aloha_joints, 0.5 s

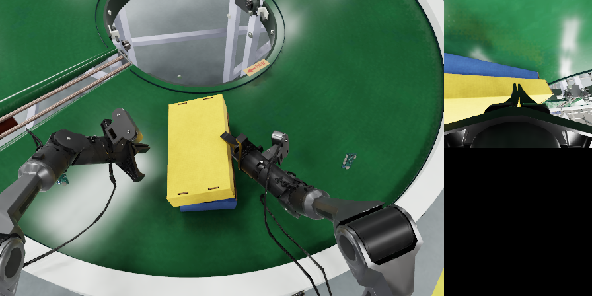R joints 19 111 -45 -25 -49 95, 423 -63 102, 75 62 -23, 8 26 96, 46. L joints -7 104 -64 -58 38 95, 410 141 95, 41 -57 -71, 85 53 7, 0. Camera -2 2 850, 48 -6 -88, -2 -100 5
[-0.130, 1.807, -1.116, -1.014, 0.667, 1.663, 0.00, 0.335, 1.932, -0.791, -0.439, -0.862, 1.656, 0.56]

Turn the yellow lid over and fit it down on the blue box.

[-0.135, 1.824, -1.105, -1.040, 0.707, 1.662, 0.00, 0.332, 1.980, -0.713, -0.401, -1.033, 1.538, 0.01]
